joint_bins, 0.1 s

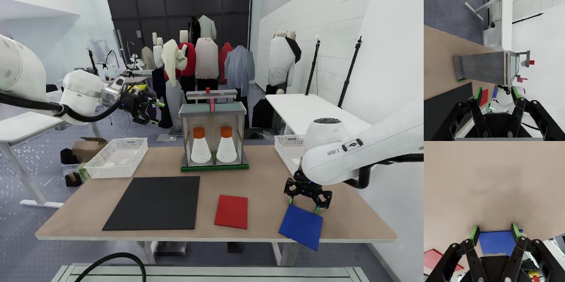R joints 43 -18 -35 -157 -16 141 56, 375 -347 3, 0 0 -100, -54 -84 0, 75. L joints -31 7 34 -107 -71 109 23, 635 213 292, 22 -86 -46, 2 -47 88, 72. Camera -102 -43 547, 88 4 -47, 3 -100 -4

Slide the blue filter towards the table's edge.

129 127 129 126 127 128 126 237 142 147 126 139 105 99 135 224
